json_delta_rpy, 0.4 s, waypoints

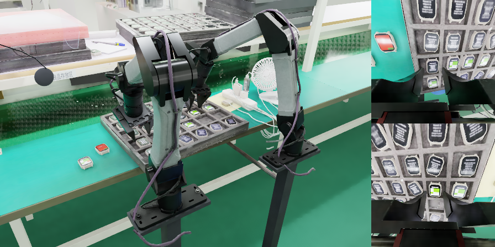R 378 -85 63, 41 11 -91, 4 -99 -10, 47. L 289 185 65, 43 -13 -89, 6 -98 17, 51. Camera -495 484 584, 74 -45 -50, -52 -85 0

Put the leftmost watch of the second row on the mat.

{"right": {"position": {"x": 5.4, "y": 1.1, "z": -10.5}, "rotation": {"roll": 0.0, "pitch": -2.8, "yaw": -0.1}, "grip": 0.53}, "left": {"position": {"x": 4.1, "y": 0.6, "z": -13.7}, "rotation": {"roll": 0.3, "pitch": -2.7, "yaw": 0.9}, "grip": 0.58}}
